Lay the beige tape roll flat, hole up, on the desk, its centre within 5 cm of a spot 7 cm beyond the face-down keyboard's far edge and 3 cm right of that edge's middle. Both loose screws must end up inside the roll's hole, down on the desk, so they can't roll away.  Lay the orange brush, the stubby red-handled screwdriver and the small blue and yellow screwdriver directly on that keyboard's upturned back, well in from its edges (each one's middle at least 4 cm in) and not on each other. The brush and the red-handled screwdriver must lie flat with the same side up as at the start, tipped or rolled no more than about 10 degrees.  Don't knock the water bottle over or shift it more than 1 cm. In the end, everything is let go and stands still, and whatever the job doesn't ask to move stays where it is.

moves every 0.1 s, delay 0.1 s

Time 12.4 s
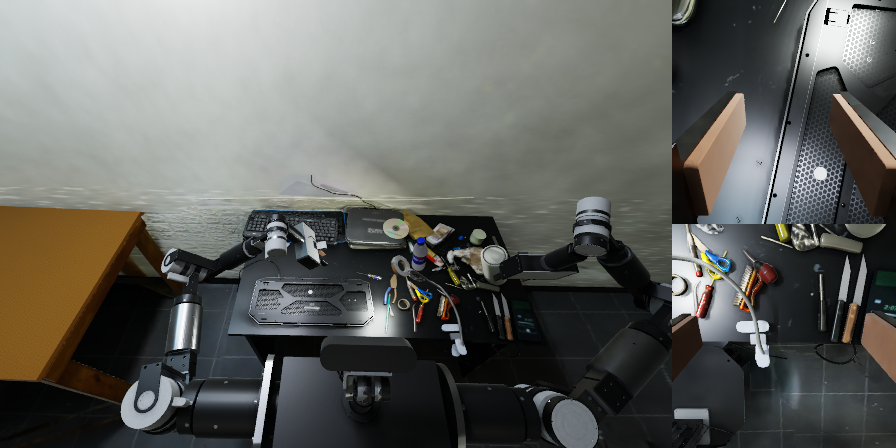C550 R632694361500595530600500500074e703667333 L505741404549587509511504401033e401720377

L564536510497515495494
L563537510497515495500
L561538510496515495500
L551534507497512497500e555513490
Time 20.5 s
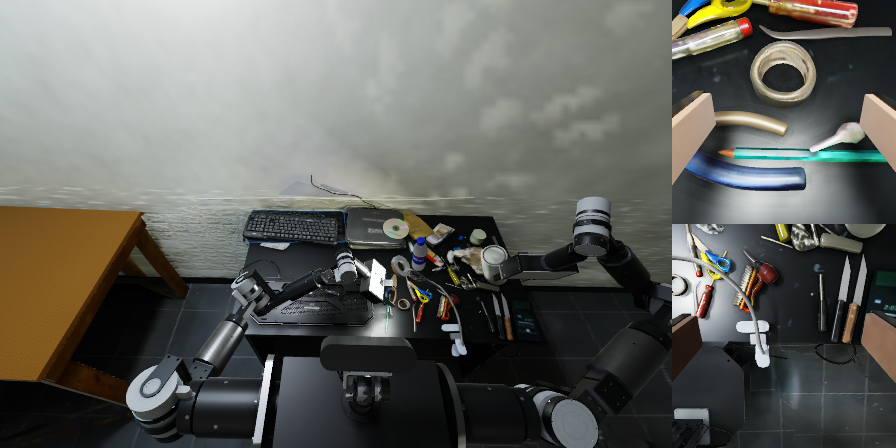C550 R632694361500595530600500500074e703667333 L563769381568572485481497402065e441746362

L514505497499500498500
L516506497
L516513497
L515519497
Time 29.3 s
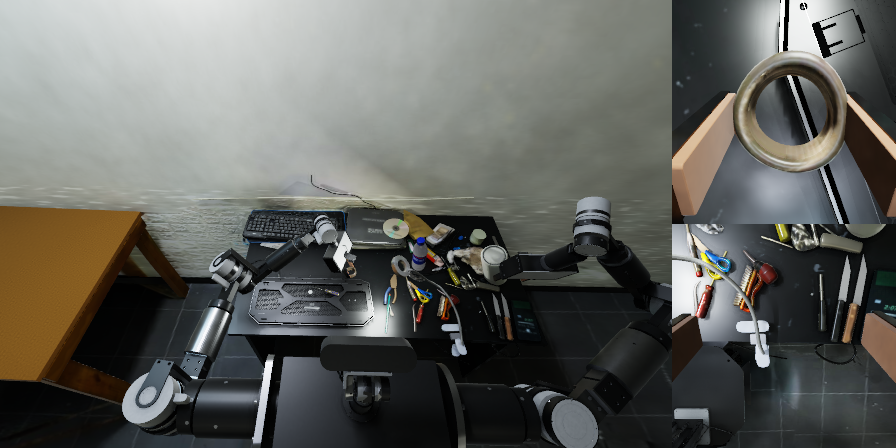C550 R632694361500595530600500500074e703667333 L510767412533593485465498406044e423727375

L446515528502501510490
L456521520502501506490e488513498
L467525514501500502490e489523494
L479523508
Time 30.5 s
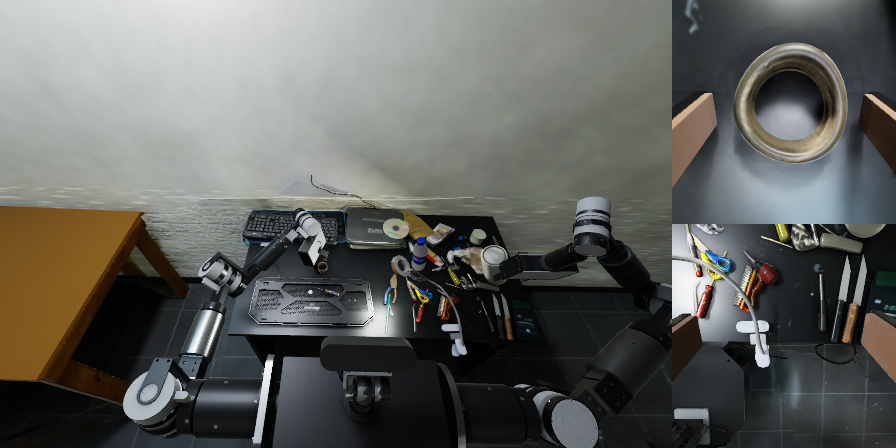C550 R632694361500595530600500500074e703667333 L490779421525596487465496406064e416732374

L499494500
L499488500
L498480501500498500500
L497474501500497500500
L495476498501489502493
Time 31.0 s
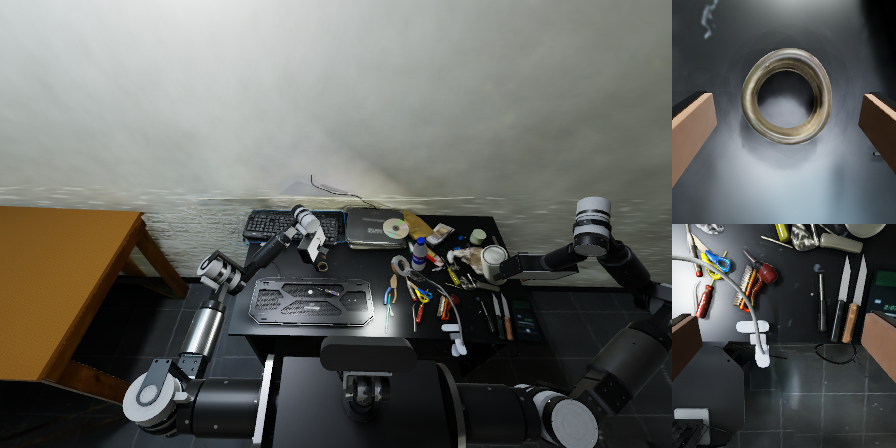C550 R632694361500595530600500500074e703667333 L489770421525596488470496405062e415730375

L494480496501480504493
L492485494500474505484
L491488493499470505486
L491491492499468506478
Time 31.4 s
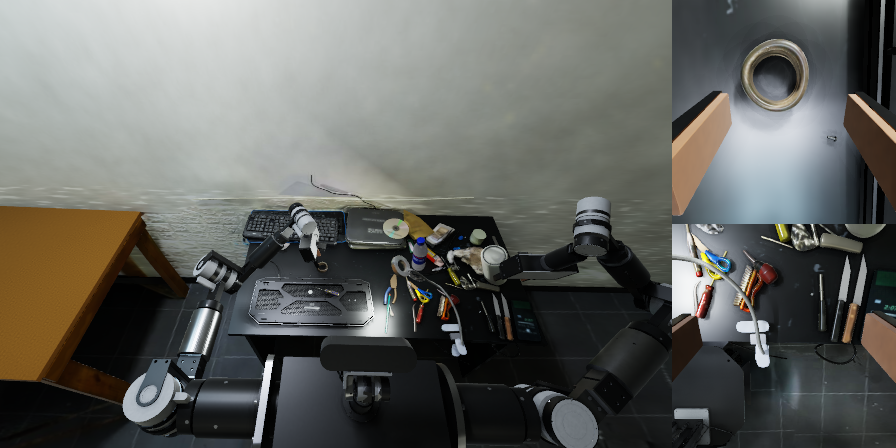C550 R632694361500595530600500500074e703667333 L486764419521598496506495400047e414730375

L492492492499467506481
L492494491499467506485
L492496491498466506490
L493498491497466506500
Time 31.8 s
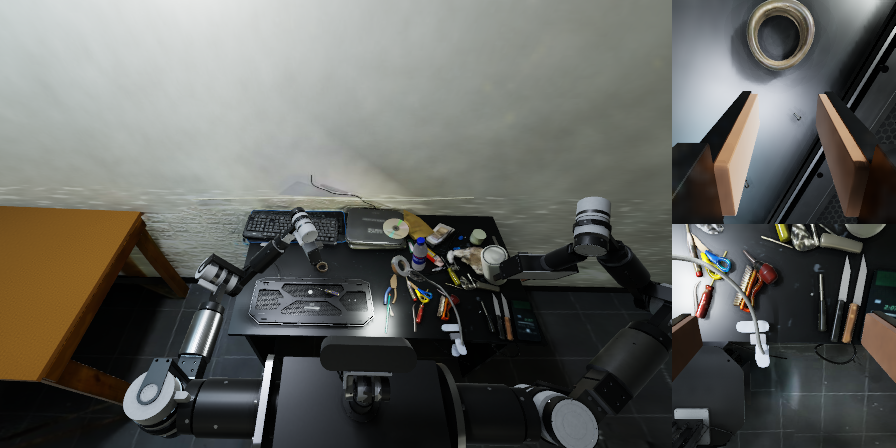C550 R632694361500595530600500500074e703667333 L481762415510599503562496422022e417733373

L493500491496467506500
L493504491497470505500
L494507492497473504500
L497508495497482503500
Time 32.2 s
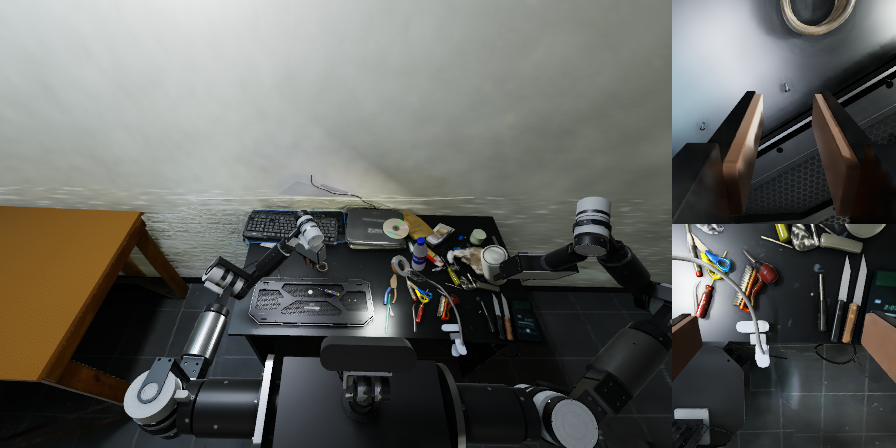C550 R632694361500595530600500500074e703667333 L478763412501600500589499455022e421736372

L499508497498491502500
L499505498500496501500e497501500
Le496499501
hold
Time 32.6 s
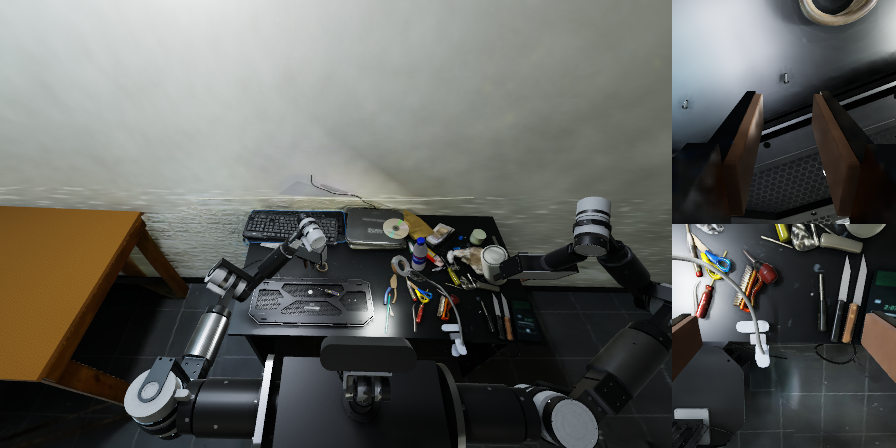C550 R632694361500595530600500500074e703667333 L478765411500600500592500460022e422737371

hold
hold
L500507500
L500514499
L500523498
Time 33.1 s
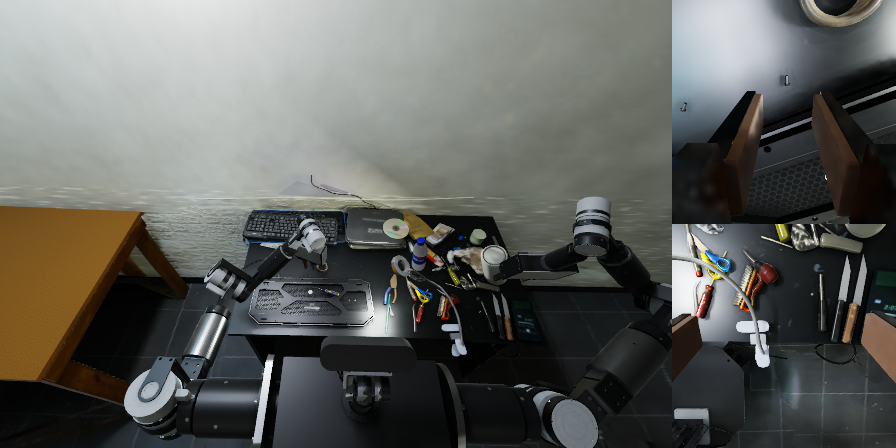C550 R632694361500595530600500500074e703667333 L478768411500600500592500461022e421739371

L500530498499500500500
L499527498
L499522499
L499515500
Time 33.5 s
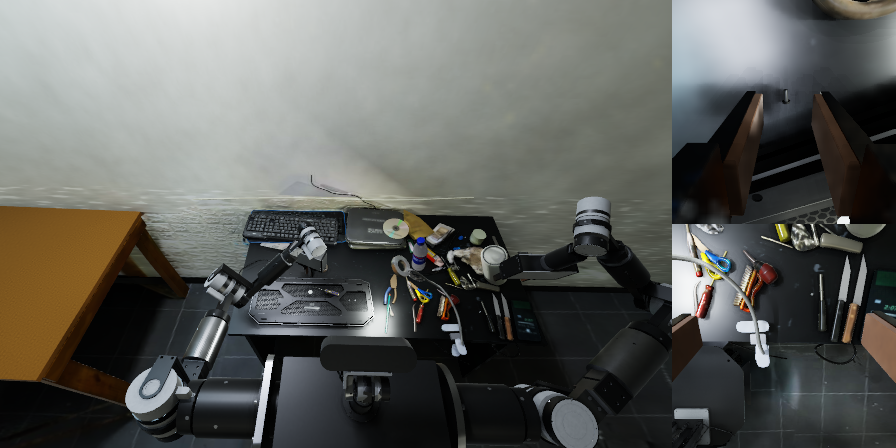C550 R632694361500595530600500500074e703667333 L478779410500600499592500461021e419744368

L499508500
L500504500
L500502499
L500501499500501501495
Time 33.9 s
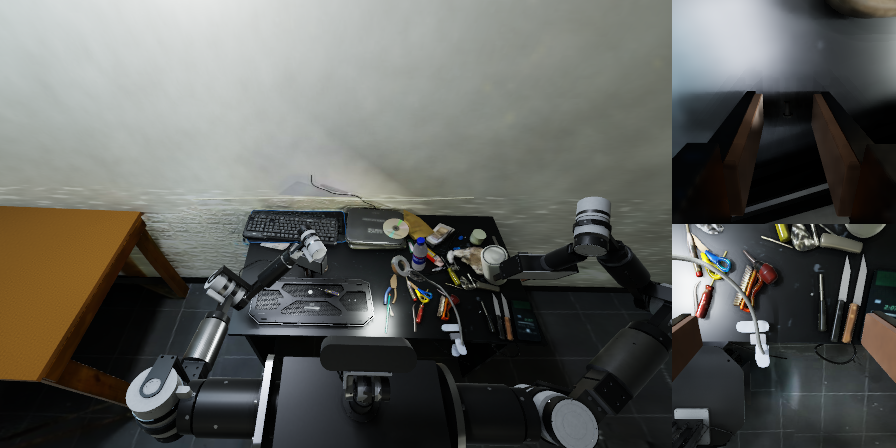C550 R632694361500595530600500500074e703667333 L478781410500600499592500461021e419746368

L500501500500500500495
L500500500500500500490
L500500500500500500491
L500500500500500500493
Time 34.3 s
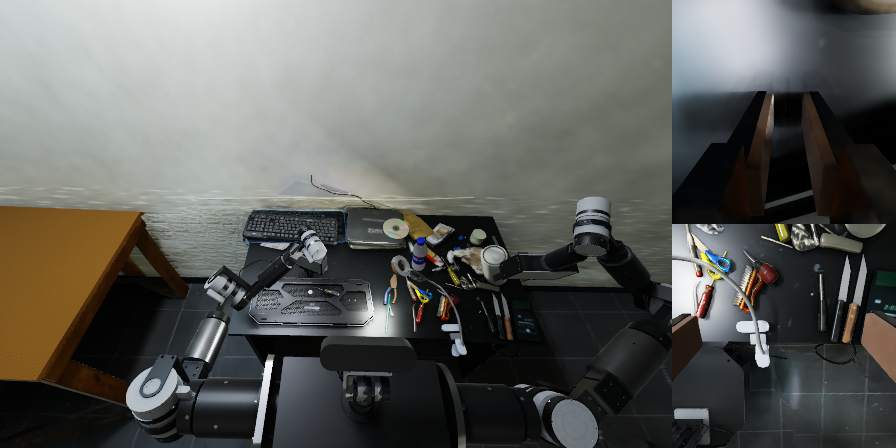C550 R632694361500595530600500500074e703667333 L478781410500600499592500460010e419746368

L500500500500500500495
L500500500500500500495
hold
hold
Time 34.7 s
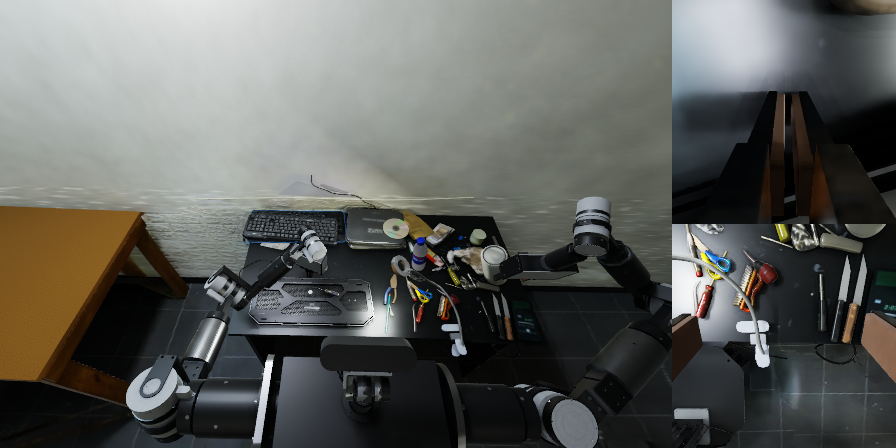C550 R632694361500595530600500500074e703667333 L478781410500600499592500460003e419745368

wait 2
L500496500500500500505
L501491500
L501482500
L501476500
L502481501
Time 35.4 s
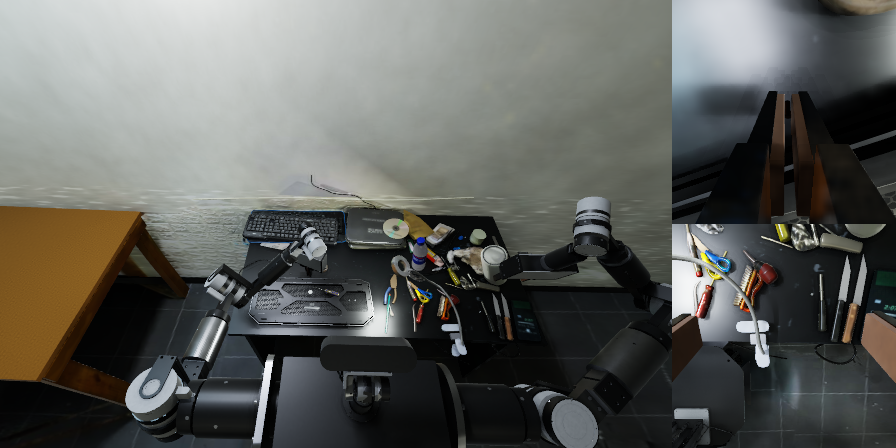C550 R632694361500595530600500500074e703667333 L478774410500600499592500460003e420742369

L502487501
L500493500
hold
hold
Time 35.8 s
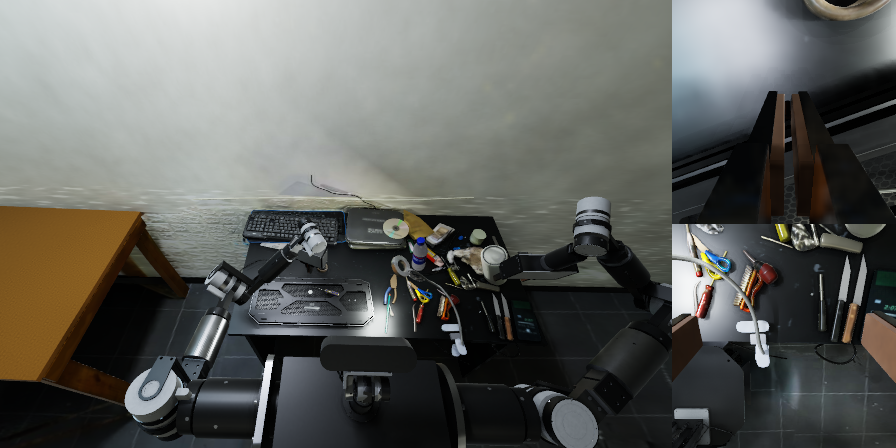C550 R632694361500595530600500500074e703667333 L478771410500600499592500460003e421740370

hold
L501494500
L502487500
L504482502
L506480503
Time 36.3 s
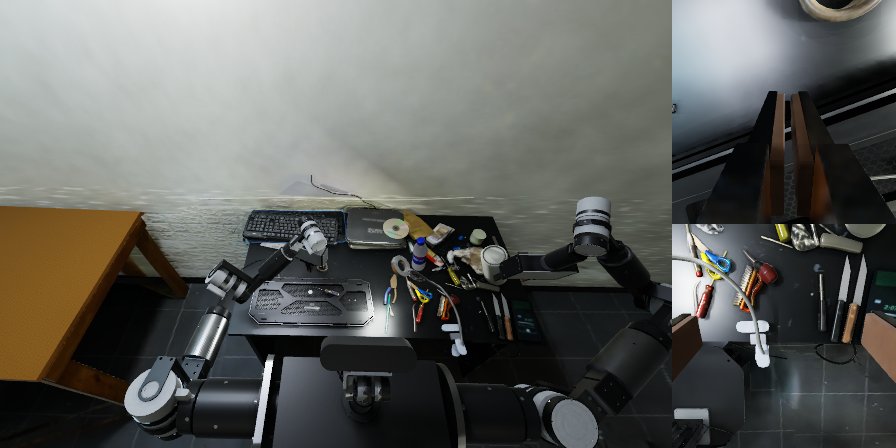C550 R632694361500595530600500500074e703667333 L479765411500600499592500460003e424736371

L513488507
L519497512501501500500
L521505513
L522510513500501500500
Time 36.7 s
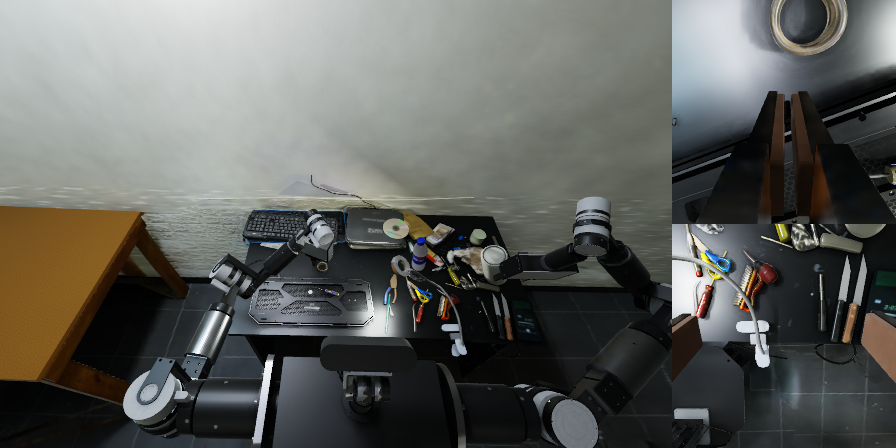C550 R632694361500595530600500500074e703667333 L487765416500600500591500460003e428732372

L516518513
L510525512e503499500
L505523508e500501500
L502517506
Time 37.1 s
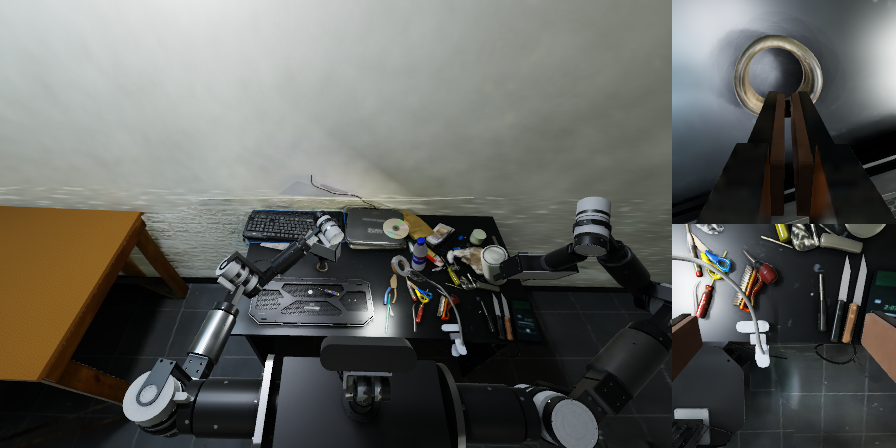C550 R632694361500595530600500500074e703667333 L491774420500600500591500459003e432731372

L502511503500501500514
L501507502500501500510
L500503501
hold
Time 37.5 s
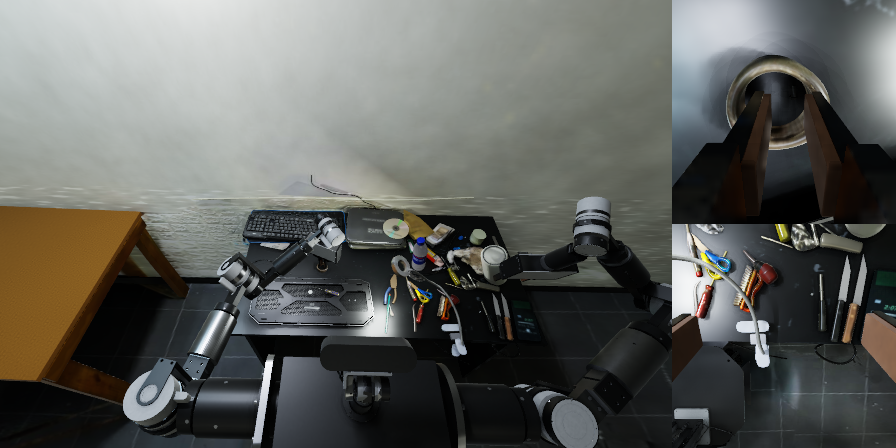C550 R632694361500595530600500500074e703667333 L492777421500600500591500459013e432731372

hold
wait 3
L499494498
L498487496
L494478493
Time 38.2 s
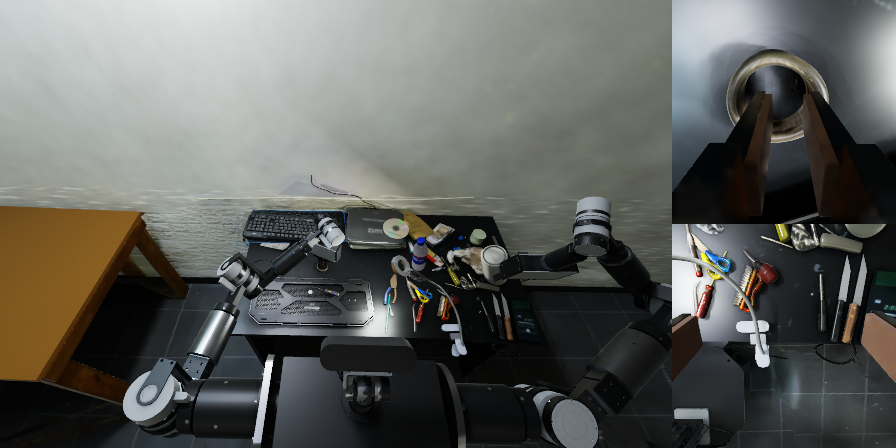C550 R632694361500595530600500500074e703667333 L491774420500600500591500458013e431731372

L489471490
L479476492
L470484494
L456490494500500500511
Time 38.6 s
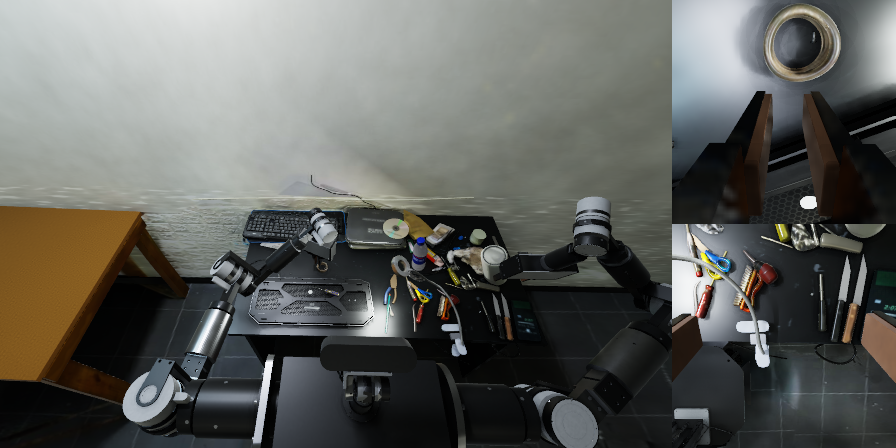C550 R632694361500595530600500500074e703667333 L483764416500600500591500458013e423730373

L444492494500501500511
L450498495e455509499
L460504496e462508498
L474507498
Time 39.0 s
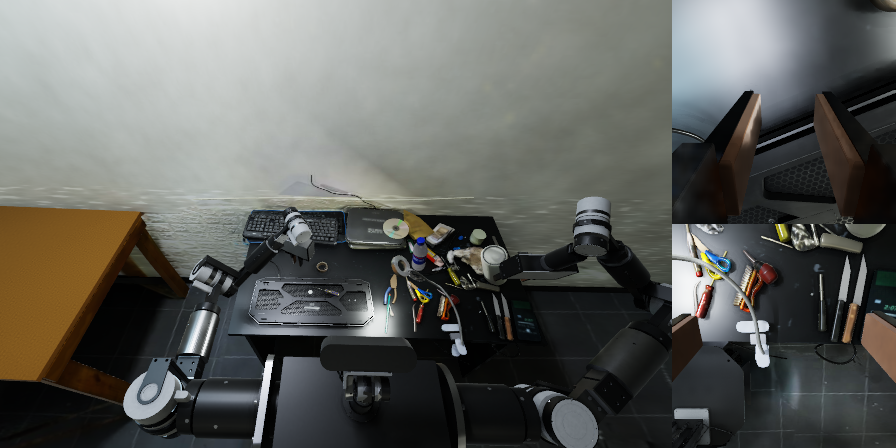C550 R632694361500595530600500500074e703667333 L461763414500600500590500457023e408735373

L486509499
L494506499
L498502500
hold
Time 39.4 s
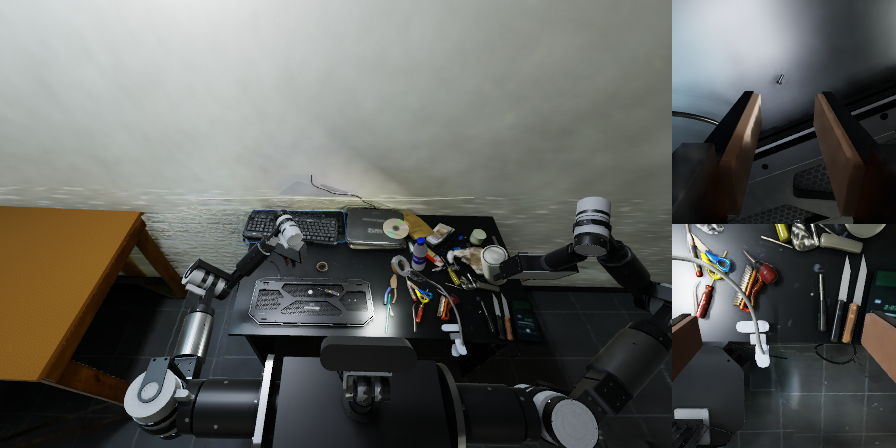C550 R632694361500595530600500500074e703667333 L458765414500600500590500457023e403737372

hold
L499504500500504500500
L499509500500508500500
L497514499500511500500
L496518499500514500500
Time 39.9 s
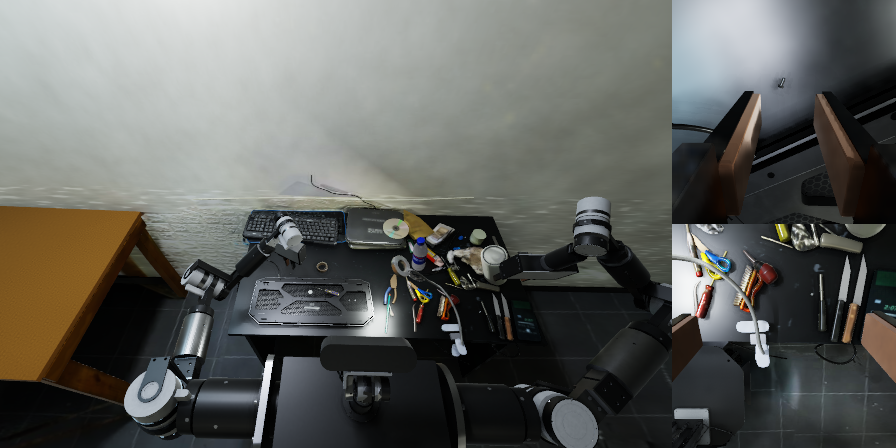C550 R632694361500595530600500500074e703667333 L458770414500600500583500445023e401739371

L497520499500510500500
L498520499500505500500
L499519500
L499519500
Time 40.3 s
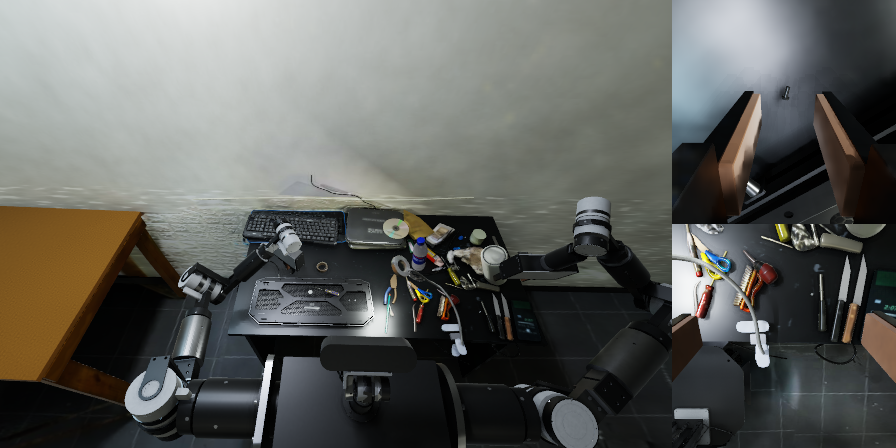C550 R632694361500595530600500500074e703667333 L457777413500600500579500439023e399742370

L499513500
L500507499
L500504500500500500495
L500502500500500500495
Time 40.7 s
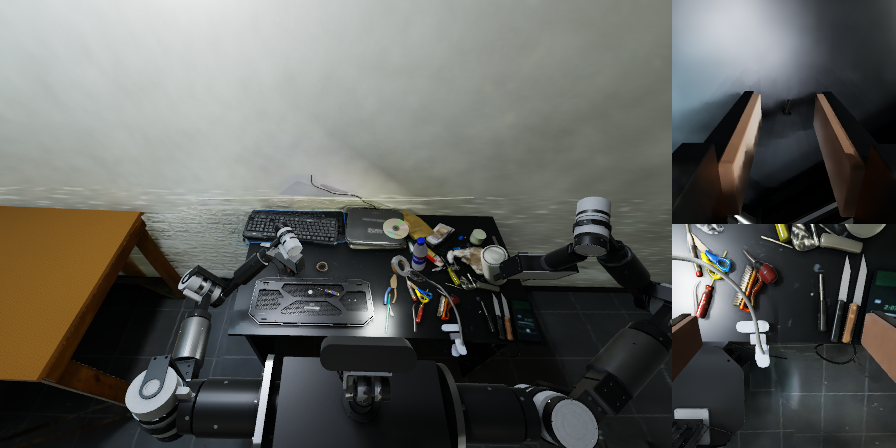C550 R632694361500595530600500500074e703667333 L457781413500600500579500439021e398744369

L500501500500500500489
L500501500500500500489
L500500500500500500492
L500500500500500500494
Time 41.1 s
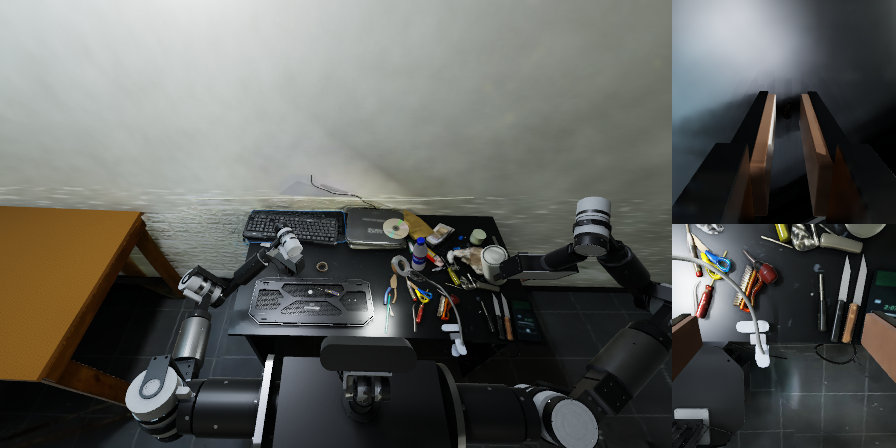C550 R632694361500595530600500500074e703667333 L457781413500600500579500439006e398744369

L500500500500500500495
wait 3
L500500500500500500505
L501490499
L502480498
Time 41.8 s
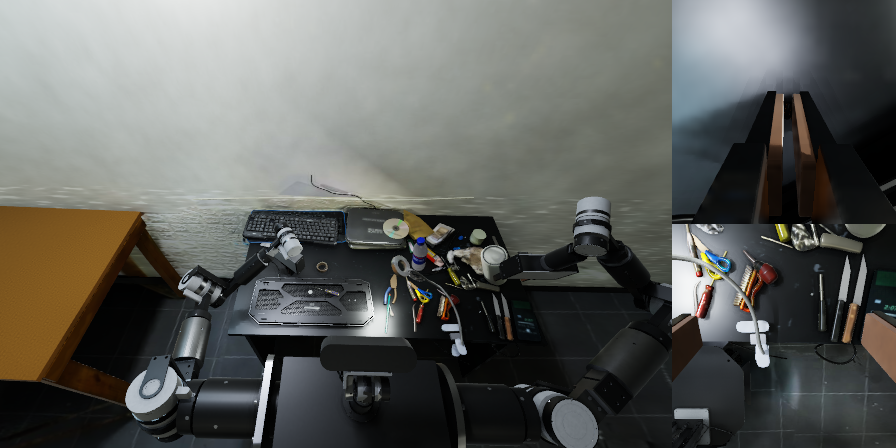C550 R632694361500595530600500500074e703667333 L457779413500600500579500439004e399742370

L503477499
L504477499
L502487499
L501497500
